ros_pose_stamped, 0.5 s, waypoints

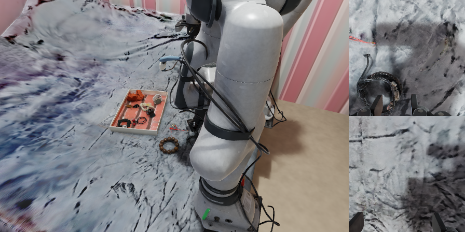R 370 -448 214, 0 0 -100, 11 -99 0, 89. L 148 6 49, -1 0 -100, -77 -63 0, 41. Camera -21 701 767, 30 -69 -66, -91 -40 0
right_pose: {position: {x: 0.3702, y: -0.4477, z: 0.2142}, orientation: {x: -0.999, y: -0.053, z: -0.002, w: 0.001}}
right_gripper: {position: 0.0890}
left_pose: {position: {x: 0.1481, y: 0.0064, z: 0.0494}, orientation: {x: 0.903, y: -0.429, z: -0.004, w: 0.000}}
left_gripper: {position: 0.0412}

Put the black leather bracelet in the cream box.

right_pose: {position: {x: 0.3694, y: -0.4479, z: 0.2139}, orientation: {x: -0.999, y: -0.052, z: -0.001, w: 0.000}}
right_gripper: {position: 0.0892}
left_pose: {position: {x: 0.1471, y: 0.0038, z: 0.0254}, orientation: {x: 0.904, y: -0.428, z: 0.001, w: -0.006}}
left_gripper: {position: 0.0421}
